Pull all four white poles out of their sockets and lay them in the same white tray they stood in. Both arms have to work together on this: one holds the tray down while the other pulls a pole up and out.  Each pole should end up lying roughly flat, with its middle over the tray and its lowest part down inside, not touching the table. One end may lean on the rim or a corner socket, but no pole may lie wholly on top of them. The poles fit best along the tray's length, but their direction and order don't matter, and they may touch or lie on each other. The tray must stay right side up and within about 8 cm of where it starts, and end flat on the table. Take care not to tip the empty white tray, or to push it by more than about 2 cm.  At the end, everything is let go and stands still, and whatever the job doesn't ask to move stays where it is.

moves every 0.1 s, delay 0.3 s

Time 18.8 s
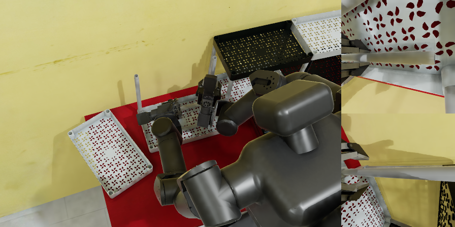C559 R540819479517536592598500481050e589748420 L507839459527578556475450583022e507773347

hold
hold
R500500500500500500492 L500504497
R500500500500500500492 L499506496
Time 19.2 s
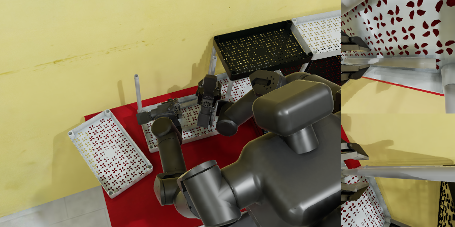C559 R540819479517536592598500481050e589748420 L507839459527578556475450583027e507773347

R500500500500500500495 L499508495e487499495
L498509493e484499494
L498511491498501502500
L497513491
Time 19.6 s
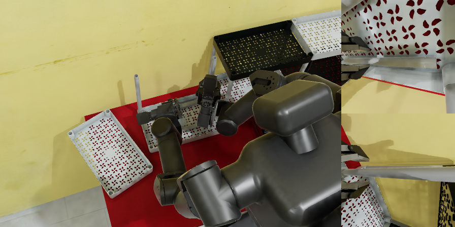C559 R540819479517536592598500481043e589748420 L507838460528577557474449582027e507773347

Re506505499 L497514490
Re506506499 L497515489497499501500e488499495
R504502501 L497514489497499501500e489499495
L497515488496501502500
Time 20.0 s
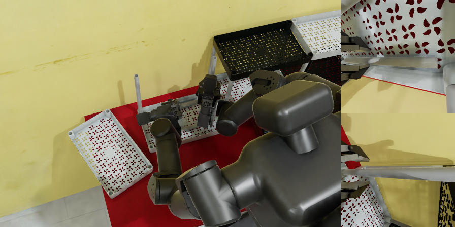C559 R540819479517536592598500482043e589748420 L508838460528576558475448581027e503773346

L497514489496500501500
L497514489496500501500
L497514489496500501500
L497514489496500501500
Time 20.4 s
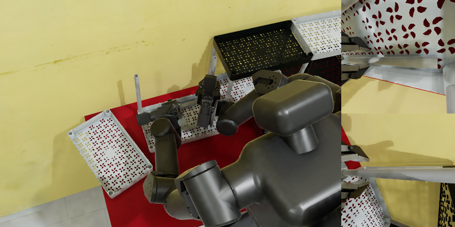C559 R540819479517536592598500482043e590749419 L508838460528576559474447581026e500772346

L497514489496499501500
L497514489496499501500
R501500499500500500483 L497514489496499501500
R502500498500500500483 L497514489496499501500
R501500499500500500462 L497514489496499501500
R500500500501500500471 L497514489496500501500
R499499500501500500483 L497514489496500501500
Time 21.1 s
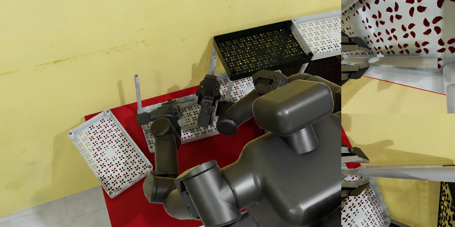C559 R540819479517536592598500481033e591749419 L508838460528576559475447581026e500772346

R499499500500499500483 L497514489496499501500
R500499500500499500483 L497514488496499501500
R499496500 L497514488496499501500
R499494500 L497514489496500501500
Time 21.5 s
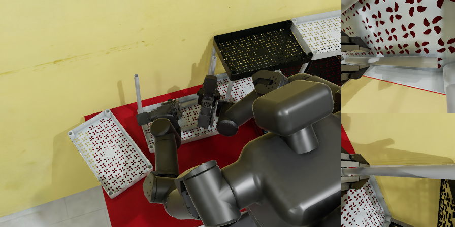C559 R541819479518536592598500481017e591749419 L508838460528576559475447581026e500772346

R499489501 L497514489496500501500
R498484502 L496514489496499501500
R497479503 L496515489496499501500
R497476504e494478513 L496516488496499501500
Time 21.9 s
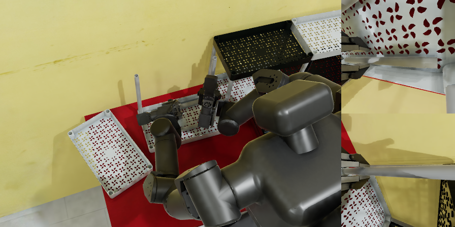C559 R541819478518537591598499481017e591748421 L508838460528576559475447581026e500772346

R498485503 L497514489496500501500
R497494500 L497514489496500501500
L497514489496499500500
L497514489496499500500
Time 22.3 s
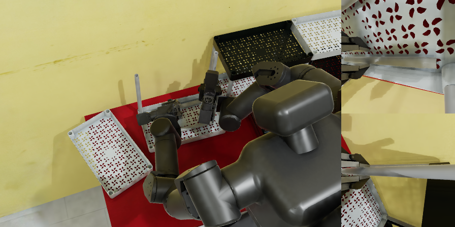C559 R541812479518536591598500481017e591742425 L508839460528576558475447581026e500772346

L497514489496499501500
L497514489496499501500
L497514489496500501500
L497514489496500501500
L497514489496499501500
L497514489496499501500
R492500498495500502490 L497501491497501505500
R483501496490500504490 L496487493498503510500
R475500494486500508490 L494477492500505515500
R473500493484500510490 L492470493503506517500
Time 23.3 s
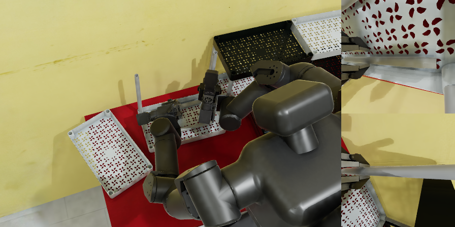C559 R540811479517537591598500482017e590741426 L507839459527577558476448582026e500772345

R475500493485500510490 L482478490503506516500e477497483
R477501493487501509490 L472486490503506515500e472493486
R484501494490501507490 L474490493502505513500
R485502493490502508490e506506500 L474492494502505513505
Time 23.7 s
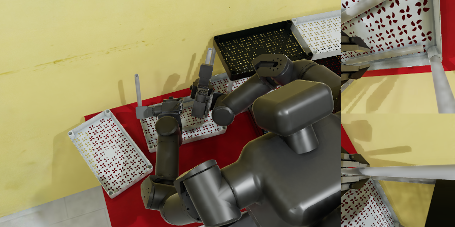C559 R531813476511556582598507482017e591738427 L503830455514582556493444583027e497773340

R484504492488503509490e506508499 L470493493502506514505
R487504494490502508490 L473495494502504511500
R486504494490503509490 L476494495502505513505
R483507490488504511490 L474494493502506517500
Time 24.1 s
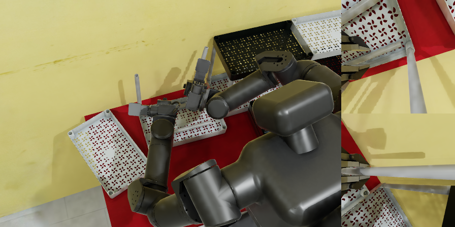C559 R523813472505570571596515478017e592738428 L492827452502582558510442581030e488771335

R481507488487505513490 L475491493503506518506
R482508488487506514490 L482491495503507518500
R484509488487507514490 L488491496503508518507
R486511488488508514490 L491491497502507518505
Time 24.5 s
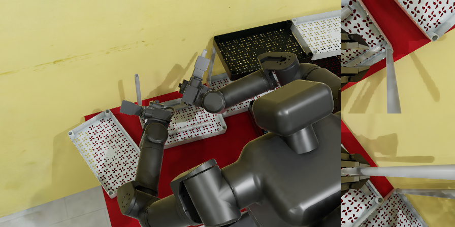C559 R516816469497581559592525471017e593741427 L480825449488579561528444578036e482768331

R486512489489509514490e505519488 L494489500502507518507e499500495
R487513488489509514490e504520486 L496489502503507518505e500501496
R488514486489509514490 L497490502503507518507
R489515487489510514490 L497491502502507518505
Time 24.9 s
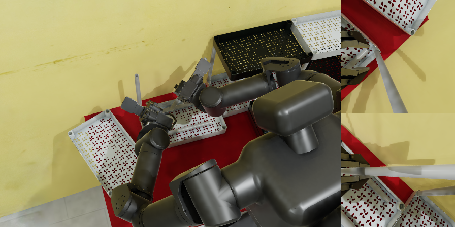C559 R509819464485588545582537457017e594746424 L474821448474571565551452572043e478766328

R489516487490511514490 L497490504503507518507
R490517487491512514490 L496489506503507518500
R490518487492513513490 L495491507502507518500
R491520487492513513490 L494491508502507518500
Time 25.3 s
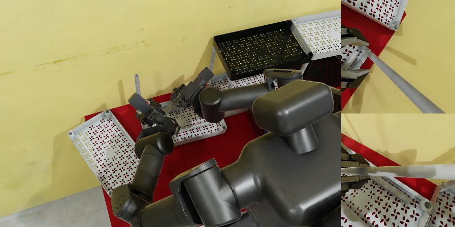C559 R503825458471589535567545441017e595753418 L472817449463560571569466564051e477766327

R491521487492513513490 L492492509503507518500
R493521489493513511490 L491493510503506517500
R496514492496508507490 L493496506501503510500
R497512493497507505490 L495496508501503507500
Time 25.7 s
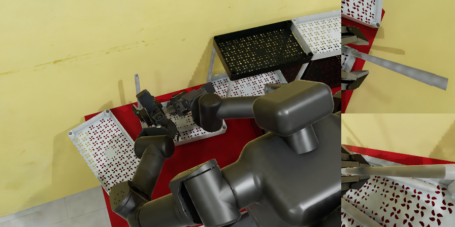C559 R498832453459585532545550426017e594759411 L470813452456546577582484555055e476764329

R496511496497507506490 L495495511501504508500e504502506
R496507498499505504490 L495496509501503507500e504502505
R499504500500503502514 L498497504501500503494
R501500502501500500511 L500499501500500501494
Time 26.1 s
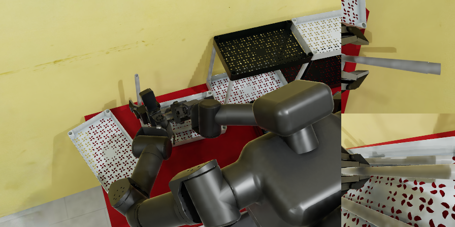C559 R496838450454583532529548417017e593762406 L467811455454537581586497550055e475764331

R501500502500500500509 L502499502
R501501502 L501499501
R501501501
R502501501
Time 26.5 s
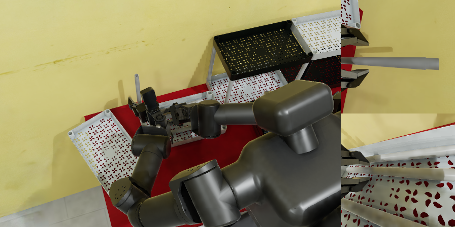C559 R495839449452581533525549416026e592761406 L465810457454534582587500549050e476764332

R502501501
R504504500 L501499501501500500493
R505506500 L501499501501500500493
R506508500
R508509499e504507491
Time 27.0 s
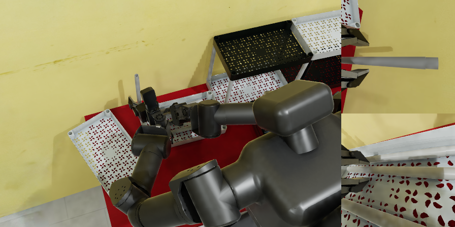C559 R495839449452581533525549416027e593762406 L465810457454534582587500549049e476764332

R510511499e504508490
R511513497
R512514497498501498500
R512513497498501497500
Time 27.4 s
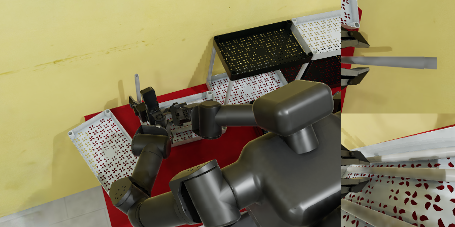C559 R495839449451580534525551417027e593763405 L466810457454534582587500549043e476764332

R512513497498501497500
R512513497498501497500
R512513497498501497500
R512513497498501497500
R512513497498501497500
R512513497498501497500
R512513497498501497500
R512513497498501497500
R513515497498501497500 L502500501500500500483
R514516497498501497500 L503500502500500500483
R514516497498501497500 L503500502499500500489
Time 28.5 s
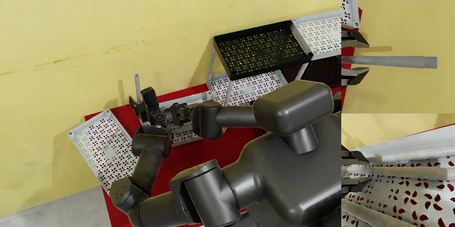C559 R495839449450580534524551417027e594763404 L466810457454534582587500549043e476764332

R515517496498501497500 L500499501499500500472
R515518496498501497500 L499498501500500500473
R515517496498501497500 L499498501501500500484
R515517496498501496500 L499498501501500500484
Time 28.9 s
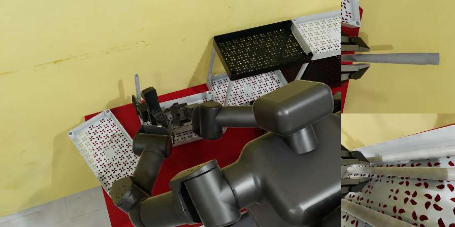C559 R495839449450579535524551418027e594764404 L467810457454534582587501549022e477764332

R516518496497501496500 L499498501500500500484
R516518496497501496500
R515517496497501496500 L499498501
R515517496497501496500
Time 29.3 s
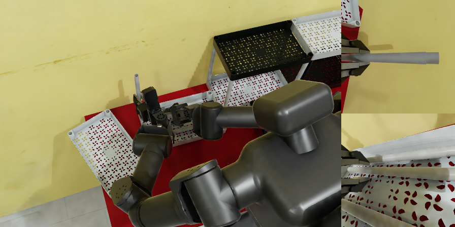C559 R495839449449579535524552418026e595764404 L467810457454534582587500549017e477764332

R516517496497501496500 L499498501
R515517497497501496500
R515518497497501496500
R515518497498501496500 L499496500
R515517497498502496500 L499493500
R516517496497502496500 L499488501
R516517497497501496500 L499483501
R516518497498501496500 L499477503
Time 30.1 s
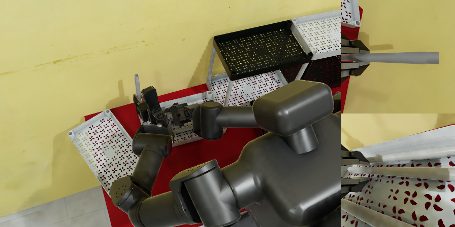C559 R495839449449579535524552418026e595764404 L467810457454535582587501549017e476764332

R516517499498502496500 L499471505503500500490
R516517498498502496500 L499480504
R516518498498502496500 L498495500
R516518498498502496500 L499502498
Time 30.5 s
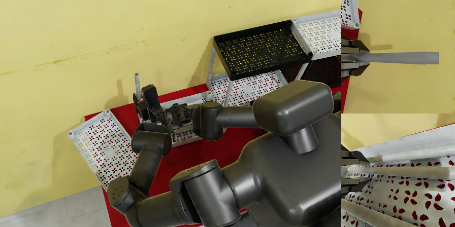C559 R495839449449579534524551418026e594764404 L467805457454536581587501549017e474763331

R516517498498501496500 L499502499
R516517498498501496500 L500502499
R516517498498501496500 L500502499
R516517498498501496500 L500502499
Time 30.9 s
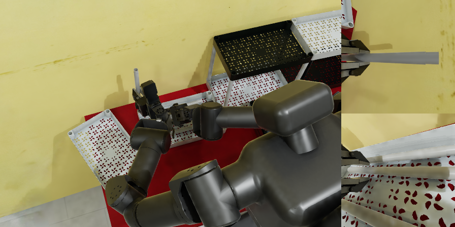C559 R495839449449579535524552418026e595764404 L467801458454534582587500549017e473762331

R516517498498502496500 L500502499
R516517498498502496500 L500502499
R516517498498501496500
R516517498498501496500
R516517498498501496500
R516518498498501496500
R512503497498500495500 L501501499500498496490
R507489496499499495500 L503502497499496492490
R502488498501499497500 L503500499499497494490
R502479500503497499500 L504500498499496490490
R511474498504496498500 L506502496499494484490
R513473495505495498500 L509502495499493483490
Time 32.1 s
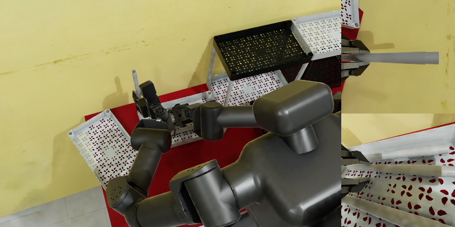C559 R497837447453582533527549417027e596764406 L467803457454538580585495552017e474762331

R511477489504494498500 L510504495498493483490
R511480486504494498500 L512505495498493482490
R512482486505494498500 L512505494498492482490
R515485485505494498508 L514506494498492483490
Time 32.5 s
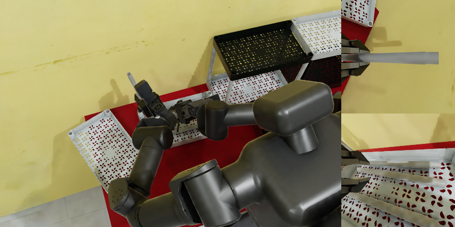C559 R501828445454582534533552421027e601763410 L470805454456551574577479560017e475764331

R517487485504494498508 L516507494498493483490
R518489487504494497509 L518509494498493482490e518512498
R518489488505495497505 L519510494498492482490e520513499
R519489490505495498507 L523512494498492482490
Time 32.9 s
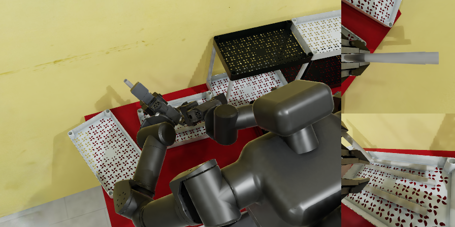C559 R507821439453581535541555427032e608762413 L475808451463564567563464569017e479767330

R520491490504494498505 L523513495498492483490
R521491494504494498507 L525514495498493482490
R520491495504494498505e519497505 L526516495498493482490
R520492497504495497507e519497504 L525517495497492482490
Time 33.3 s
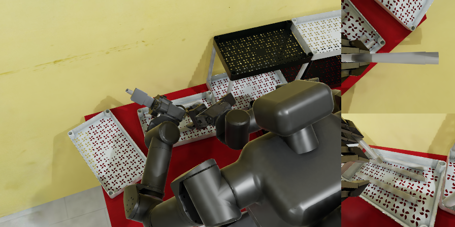C559 R514817433454581536549557434040e614760417 L484813449474575561544452576017e486771330

R521495495504495497505 L527518496497492482490
R520494497504495498507 L525519497498492483490
R520493499504494497505 L526520496498492483490
R519493500504494497500 L524520497497492482490
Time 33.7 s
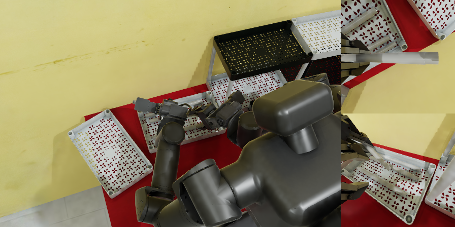C559 R523813431454581537556559442048e622758420 L495820447489582556522447582017e494774330

R517494500504495498500e518495503 L521519498497493483490
R510497500503497499500e513500498 L511512499499495490490e498499502
R509499499502497499500 L508511500499495491490e494498502
R509497500502497499500 L508512501498496491490
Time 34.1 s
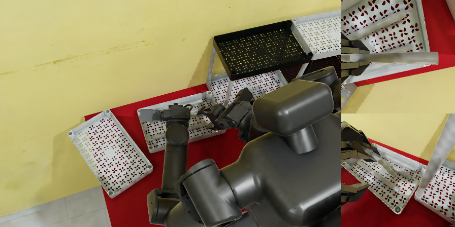C559 R530810431454580538562560450054e628754423 L505828445504585552499448585017e502777331

R510497501502497498500 L509511501499496491490
R506498501502497499500 L506506502500497493490
R505498501 L503507501499498495490e493498503
R505498501501499499500 L503507502500498496490e490497503
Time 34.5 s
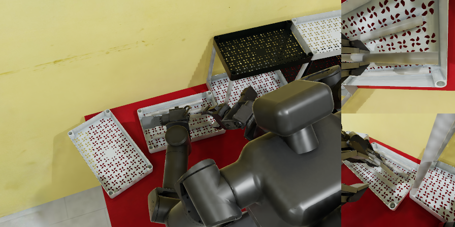C559 R535810430454580538565560454054e633753423 L509833445513585551485451586017e502777332

R504498501 L500505502500499498490
R503498502501499500500e506502497 L502505501
R503498501e507502496 L501504502500499498490
R504500501501500500500 L503504502500499497490
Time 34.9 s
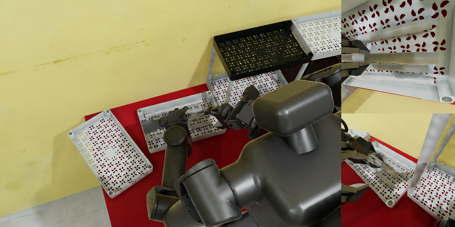C559 R537809430454580538567560456054e635752424 L511836445518584551479453586016e501776333

R503498501 L502503502500499497490e492497504
R503499501501499499500 L501502502e489496504
R502500501 L499500502
L500499502
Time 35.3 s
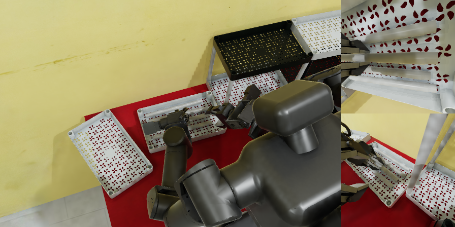C559 R538808430453579539568560458054e636752424 L512839445521584550476455586016e501776333

hold
hold
L500499501500500500514
L500499501500500500512
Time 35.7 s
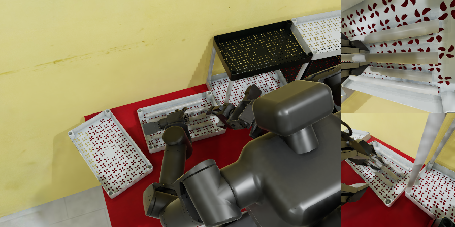C559 R538808430454580539569560458054e637752424 L512839445521584550475455586016e499775334

L499499500500500500510
L500500500
hold
hold
hold
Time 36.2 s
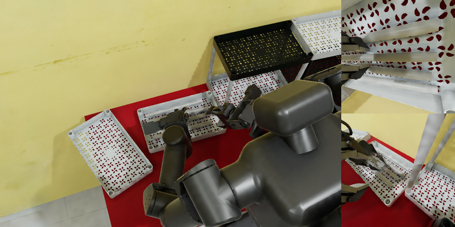C559 R538808430454580539569560459054e637752424 L512839446521584550475455586027e499775334

L498492496
L497484492
L494471488501500500505
L493462485501500500505
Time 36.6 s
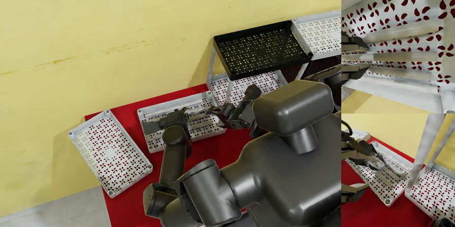C559 R538808430454580539569560459054e637752424 L512839445521584550475455586028e498775333

L488456485501499500519
L486453485501499500516
L486458489501500501522
L488465492501500500514
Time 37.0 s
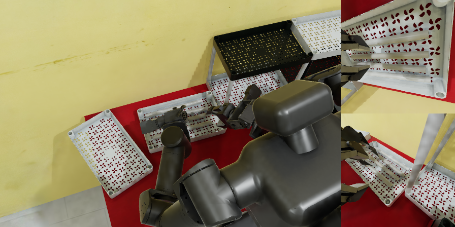C559 R538808430454580539569560459054e637752424 L510826440522584550476455586035e495775328

L493481496501500500509
L496493499
hold
hold
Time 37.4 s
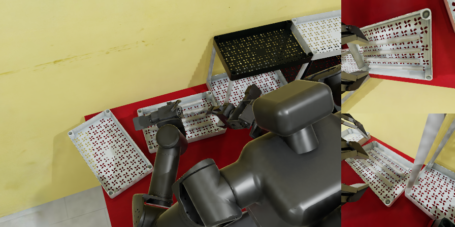C559 R538808430454580539569560459054e637752424 L505811436521584550476455586059e491774324

hold
hold
hold
hold
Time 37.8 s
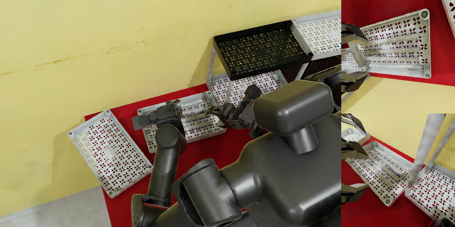C559 R538808430454580539569560459054e637752424 L505811435521584550476455586060e490774323

hold
hold
hold
hold
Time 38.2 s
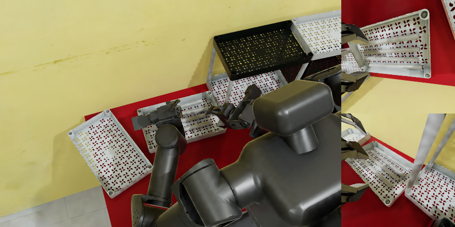C559 R538808430454580539569560459054e637752424 L505811435521584550476455586060e490774323

hold
hold
hold
hold
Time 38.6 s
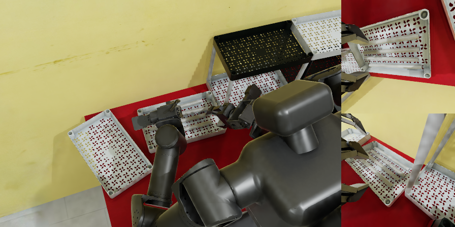C559 R538808430454580539569560459054e637752424 L505811435521584550476455586060e490774323

done
